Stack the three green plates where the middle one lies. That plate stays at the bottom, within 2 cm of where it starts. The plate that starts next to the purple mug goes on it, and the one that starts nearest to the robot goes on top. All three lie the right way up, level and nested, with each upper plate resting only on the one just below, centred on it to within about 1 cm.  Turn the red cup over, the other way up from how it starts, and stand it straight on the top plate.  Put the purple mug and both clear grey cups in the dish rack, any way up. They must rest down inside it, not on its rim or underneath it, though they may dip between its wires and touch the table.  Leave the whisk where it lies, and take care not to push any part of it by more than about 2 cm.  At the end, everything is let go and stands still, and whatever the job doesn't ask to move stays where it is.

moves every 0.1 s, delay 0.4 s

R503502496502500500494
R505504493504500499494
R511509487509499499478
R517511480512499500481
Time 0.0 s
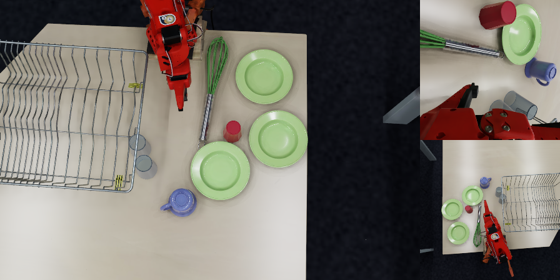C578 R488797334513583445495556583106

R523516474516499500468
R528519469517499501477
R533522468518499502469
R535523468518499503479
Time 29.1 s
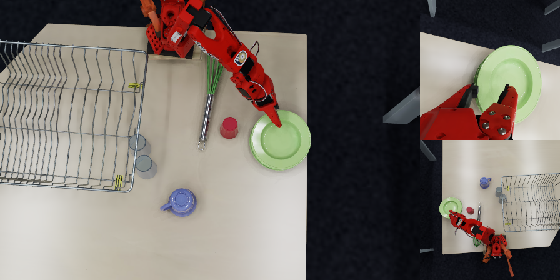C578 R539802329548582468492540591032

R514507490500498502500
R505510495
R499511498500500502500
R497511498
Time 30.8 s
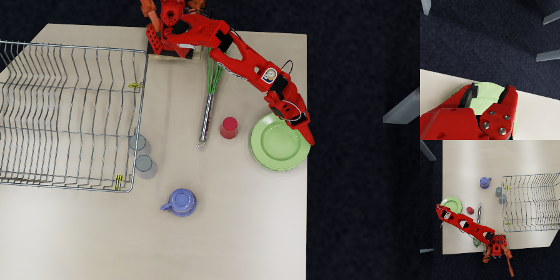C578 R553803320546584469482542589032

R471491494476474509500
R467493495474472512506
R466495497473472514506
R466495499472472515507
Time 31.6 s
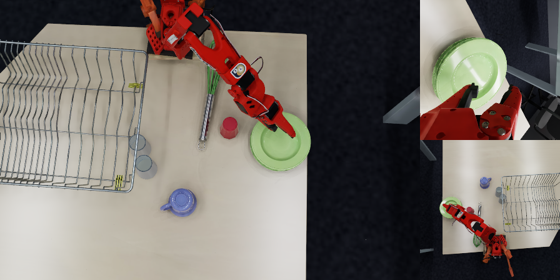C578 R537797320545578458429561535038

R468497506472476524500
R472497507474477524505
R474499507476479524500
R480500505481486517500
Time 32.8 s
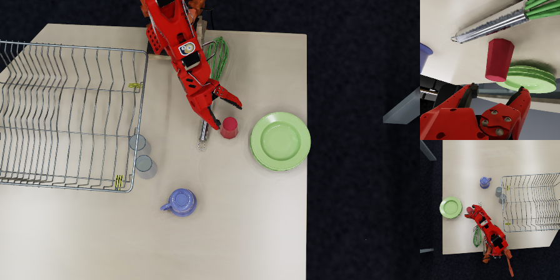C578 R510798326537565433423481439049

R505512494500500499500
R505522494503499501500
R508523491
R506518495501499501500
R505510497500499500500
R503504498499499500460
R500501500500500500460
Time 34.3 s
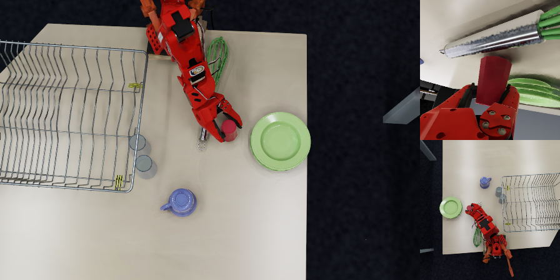C578 R513805321538563432423480439034

hold
hold
hold
hold
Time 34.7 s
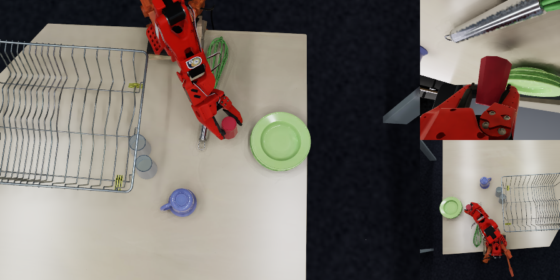C578 R513801321538563433423480439034

R502501501504505495490
R503501503508510489490
R505501507515518478490
R507502510520525469490
R508503513524527467490
R508503514526527467490
R508502513526527468490
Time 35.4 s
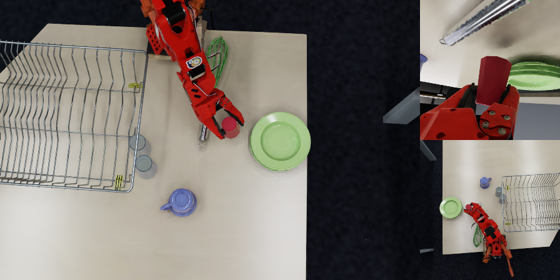C578 R513800321538563433415497448034

R507502513527526468490
R507501513527526469490
R507500513529525470490
R507499513530526471490
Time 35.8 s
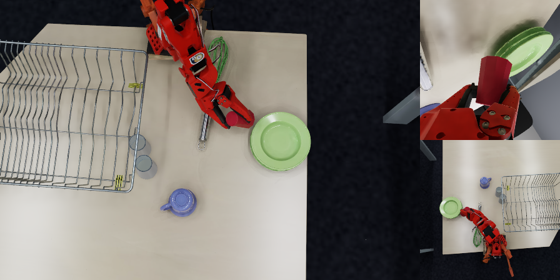C578 R517800325545564438416554495034

R507500514531526472490
R506500514532526473490
R505501513532526474490
R505504513534527476490
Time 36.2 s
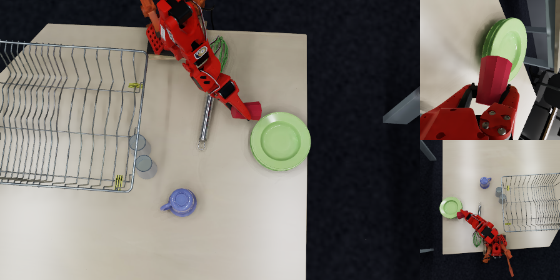C578 R519800330553565445460576552034

R505506514535527478490
R505516512530524481490
R505526509525521484490
R502529506516512493490
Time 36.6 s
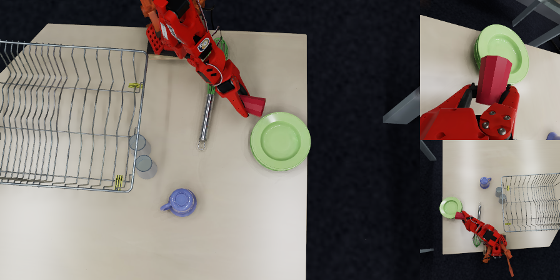C578 R522801335560565453519545587034

R500525504507504498490
R502515502503502498490
R503508502
R502502501500499499519
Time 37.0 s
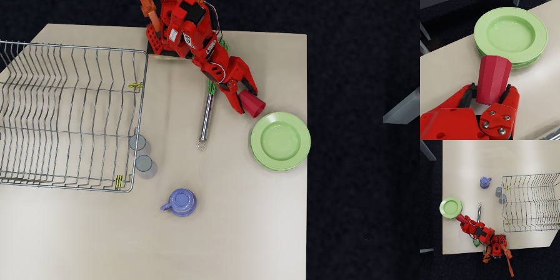C578 R523808339563567460556498583034

R499502501500500501519
R499502501501500501516
R499501501500500501505
hold
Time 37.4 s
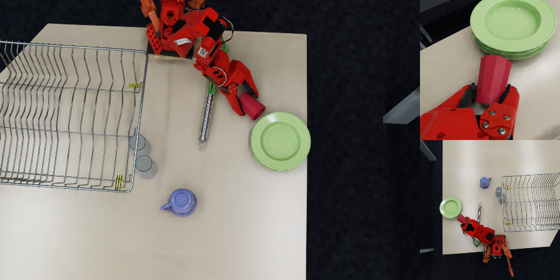C578 R524813339563566460558493581035

hold
hold
hold
R501499501503500504500
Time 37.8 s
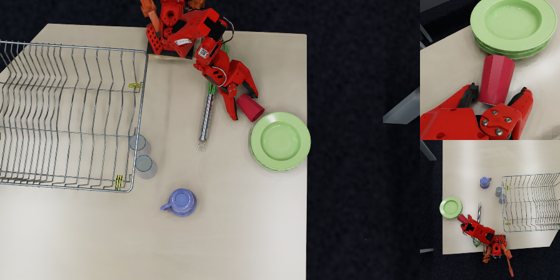C578 R524814339563567461558493581052

R502498501507501508500
R503495500512503515500
R504494500517504523500
R504495499519506527500
R505496498520508529500
R505498496517508527500
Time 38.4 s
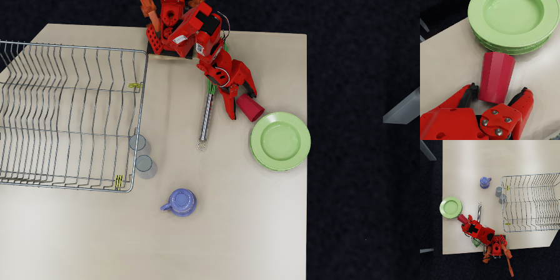C578 R523814340554577466560493580052

R502502498516507527500
R501503498512506521500
R500503497507506514500
R499502499503503507460
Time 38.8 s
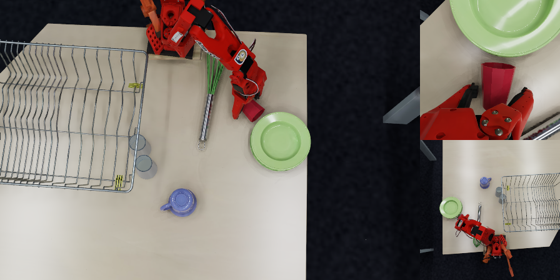C578 R524813340516598489569497572052

R501500500500500501460
R500500500500500500460
R499500500500500500463
R501492499498500496463
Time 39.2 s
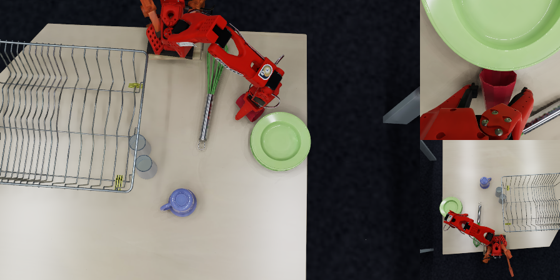C578 R524814339489599505574505567047

R501485499496501492463
R502482498494501490490
R501482498494500490490
R501490499497500494490
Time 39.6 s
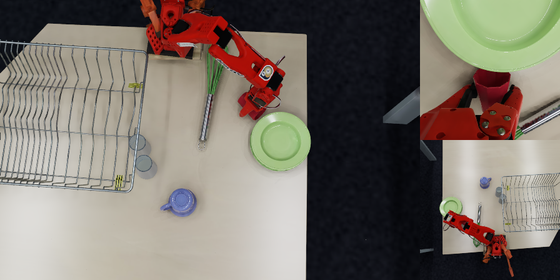C578 R524814339489599506574505567039

R501497499
hold
hold
hold
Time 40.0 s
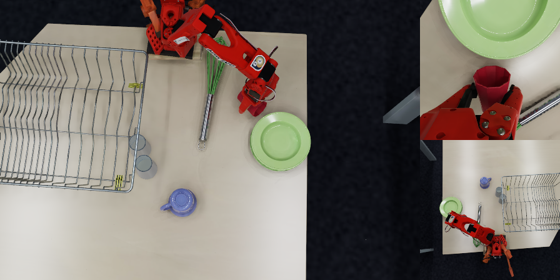C578 R524808339499600499574501567039

hold
hold
hold
R502491498498500497490
R504484496497499494490
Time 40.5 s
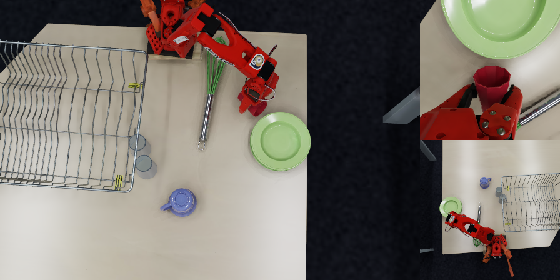C578 R524807339500600499574501567039

R509478490491497486490
R513476485485496478490
R517483482481496473490
R516493479480497473490
R514499479479497475490
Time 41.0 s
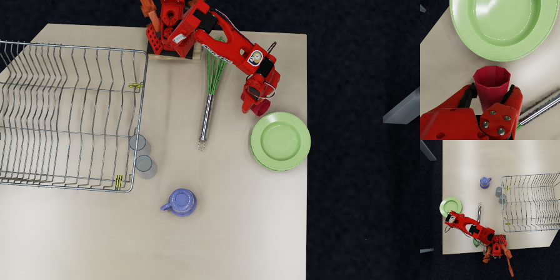C578 R526803338508599494573498568038

R513501479478498476490
R511503479477498477490
R510506479477499478490
R509510481479500481490
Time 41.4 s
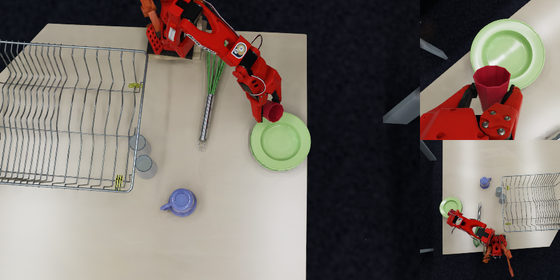C578 R534798331546583469566491574038

R508512482480501484490
R506513486487501489490
R502516492494501495490
R499511494496501498490
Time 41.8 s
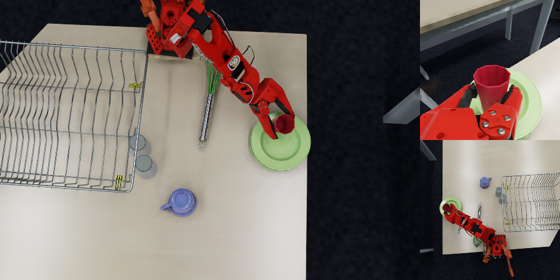C578 R541796322573543447561495579038

R497508495
R499503497499501500517
R500501500500500500517
R504500504500498500515
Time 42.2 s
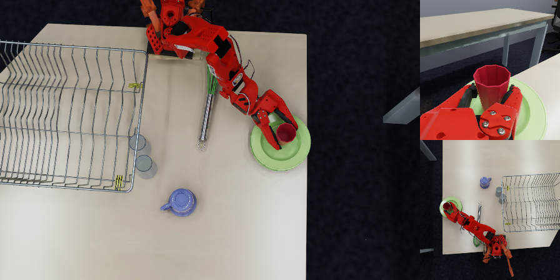C578 R543801317577523441561499579038

R506500508500496501500
R504500504
R501501500500500500500
hold
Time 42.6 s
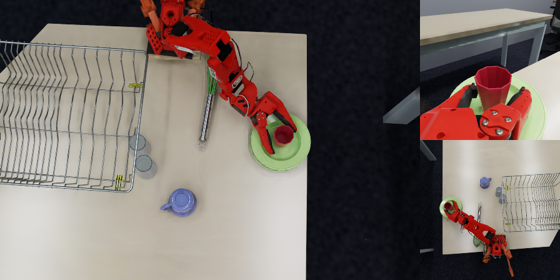C578 R543803317577523440562499579052

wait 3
R500494501
R499487502
R494476498501502499500
R488472495504505501500
R477479478510513501506
R467489462516521500506
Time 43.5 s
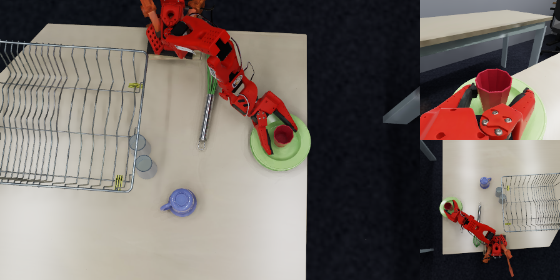C578 R543801317577521440561499579054

R453498452521529500510
R448500448522532498508
R440503452522534497511
R436505458522535496508
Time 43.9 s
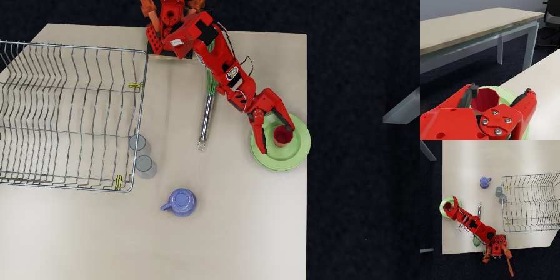C578 R537793313570530436569493572058

R434506466521535495510
R433506472520534494507
R446506481515527494506
R461507489510519496500
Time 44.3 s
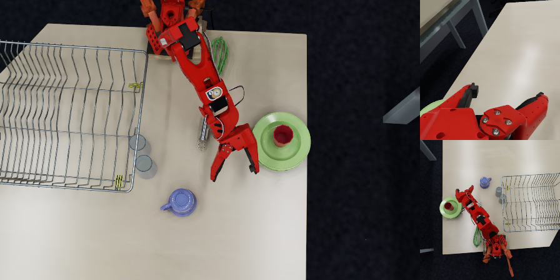C578 R515793294539553424592474529070

R482505497506509498500
R496500499501502500500
R501500501
hold
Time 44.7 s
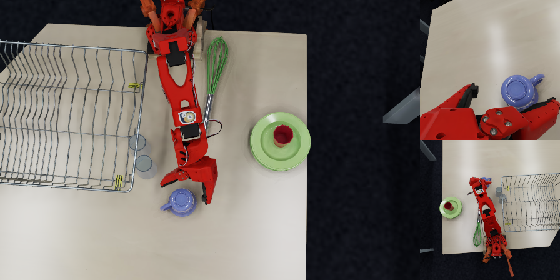C578 R493795284513569429592465483079

hold
R498501501
R498501501
hold
R498507497
R497516495500501500500
R498523493
R497524491500502500500
R495518492
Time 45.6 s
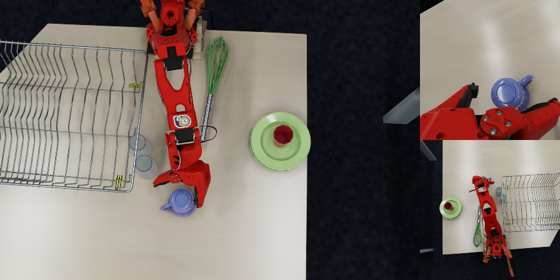C578 R490796283510571430591464477080

R493511494499503500500
R496504496499502499460
R499501499500500500460
R499500500500500500460
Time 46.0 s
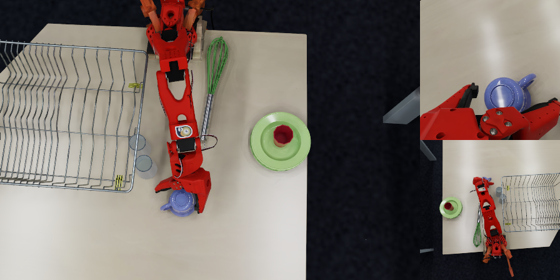C578 R490805281510572432591465477080

R499500500500501500460
R499493500500500500460
R500486500499500500460
R500477497497501499490
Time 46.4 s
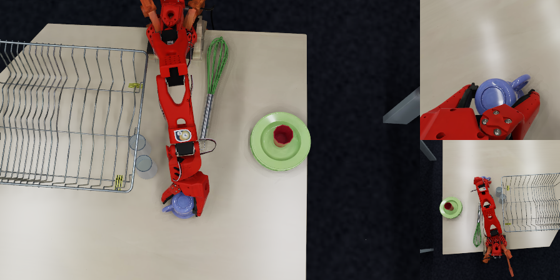C578 R489806280509572431590465476060

R500472495496501499490
R500487499499500500490
R499500501501500500490
R499504501
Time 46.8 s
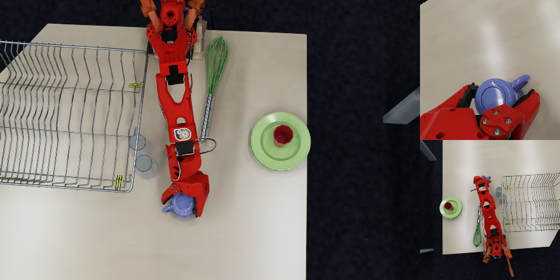C578 R489803279510571430590464476060

R499502501
hold
hold
R499490500
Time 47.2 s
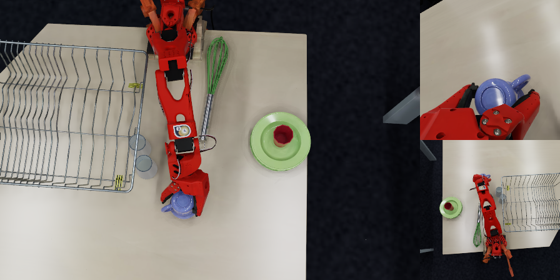C578 R489799279510570429590464477060

R498480500
R491457497497503499490
R483439495495506499490
R462445494492512499490
R446459495490517499490
R434479501493520500490
R429492505494522500490
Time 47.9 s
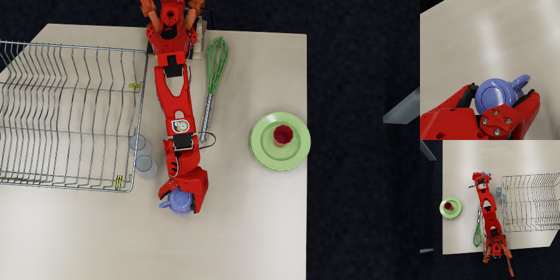C578 R487790280508573432590466474060

R427498512496523500490
R428500517497523501490
R430501524498522501490
R430501529497523501490
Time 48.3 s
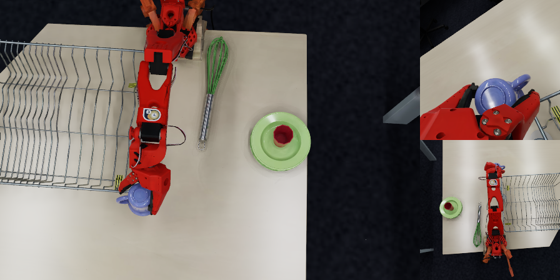C578 R465777279491566425582462456060

R434505534498523501490
R436508539500522500490
R448524537502519498490
R458539535504516496490
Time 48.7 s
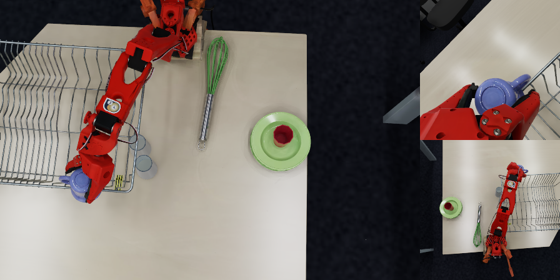C578 R436776287467563430564460434060

R475552524505510495490
R487558514504506496490
R496546507503502497490
R498532504
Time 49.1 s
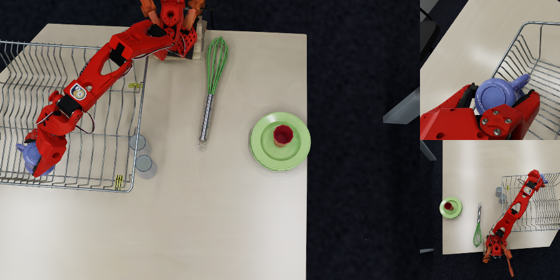C578 R413782302448563442543460419060

R497518503
R498513505500502499490
R497503503500501500522
R499500500500500500522
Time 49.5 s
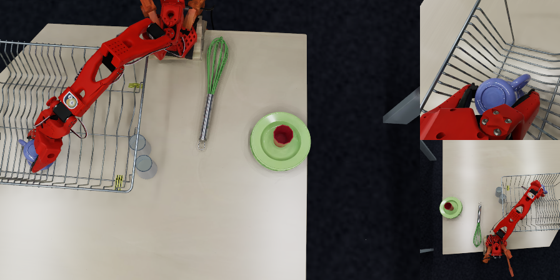C578 R408802306448568449535462414060

R503502496500499500519
R506502492500497500505
R503501495
R498499500500500500500
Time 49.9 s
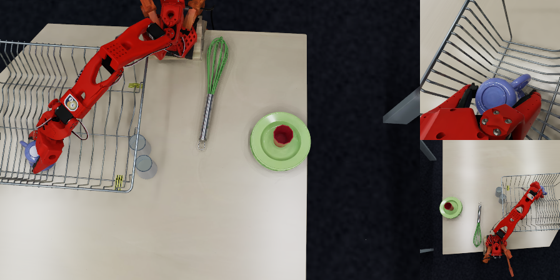C578 R408805306447568449535462414068

hold
hold
hold
hold
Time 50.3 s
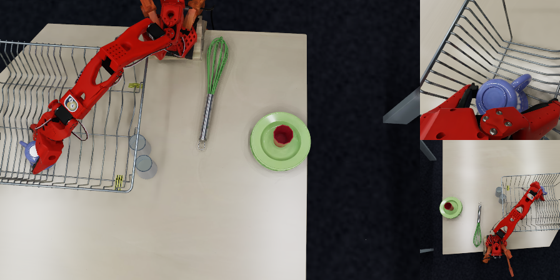C578 R407805306447567448535462414080

hold
hold
hold
hold
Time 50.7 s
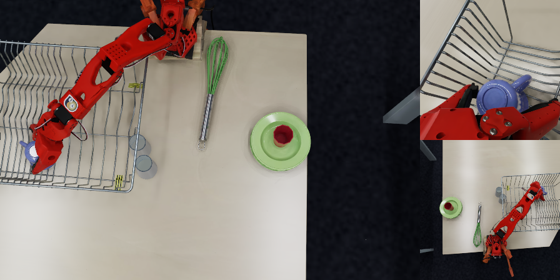C578 R407805306447567449535462414080

R502494500
R503488502499500501500
R508476503499499501500
R512467503500498501500
R520460494502493501500
R528460487505488499500
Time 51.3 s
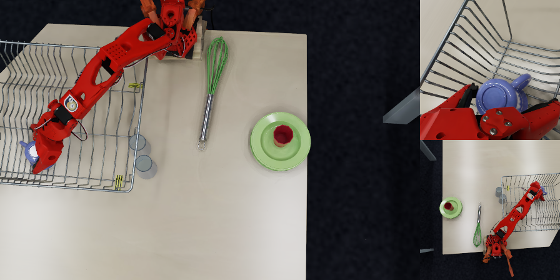C578 R408805307448569449534462414080

R543469478508481499500
R553477473510476499500
R562486474512472499500
R564492477511471500500
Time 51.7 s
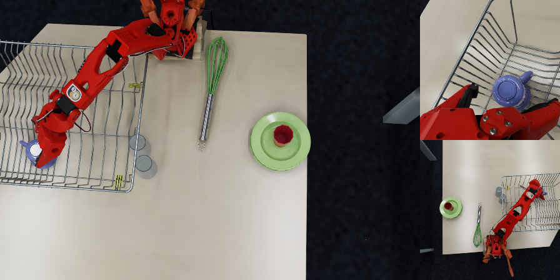C578 R414793307452571449538464415080

R567495484511470501505
R567496489510470501505
R567497497511470501500
R566499502512469502500
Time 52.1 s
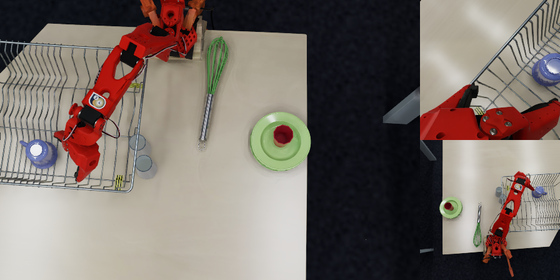C578 R436786297473582449564476427080

R562503508513469503500
R561510512514469503500
R548525513516475503500
R536537512516480504500
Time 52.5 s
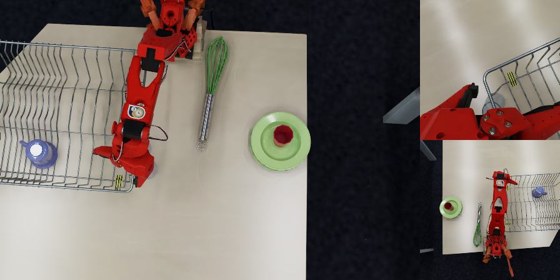C578 R464786294494591459589487457085

R523534508512486503500
R515525502506491502500
R505511500502497501500
R499502502501501500500
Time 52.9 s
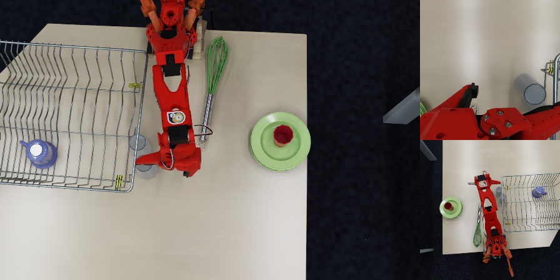C578 R485793298503598478600496492085

R499498501
hold
R500498499
hold
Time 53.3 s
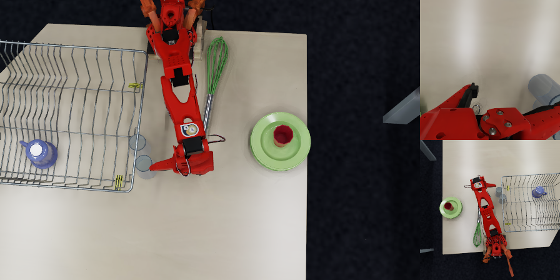C578 R490801300502599488600498501085

hold
R494500499499502500500
R488502498499504500500
R484506499498506500500
R479509500498509500500
R479508501499509500500
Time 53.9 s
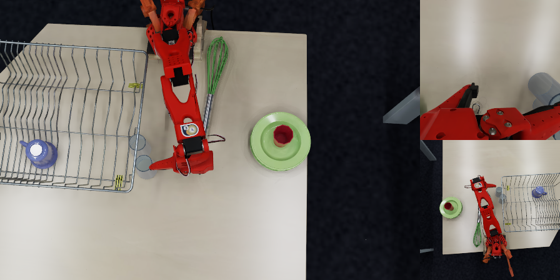C578 R490802301502599490600499501085

R481507500499507500500
R485504499498506500500
R488503500499505500500
R493504501
